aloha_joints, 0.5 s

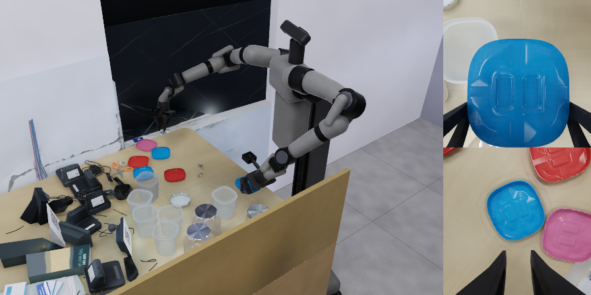R joints -13 67 -14 -99 11 32 -59, 460 -379 117, 21 31 -93, 80 -60 -2, 23. L joints -39 100 -78 -131 21 3 -25, 251 214 156, 17 -52 -84, -96 -28 -2, 88. Camera 846 1494 1302, -29 -77 -56, -94 35 0
[-0.679, 1.737, -1.359, -2.291, 0.362, 0.054, -0.430, 0.98, -0.218, 1.167, -0.251, -1.732, 0.197, 0.562, -1.026, 0.26]

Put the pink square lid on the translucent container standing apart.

[-0.681, 1.643, -1.320, -2.267, 0.407, 0.193, -0.425, 0.85, -0.288, 0.953, -0.337, -1.508, -0.073, 0.560, -0.903, 0.27]
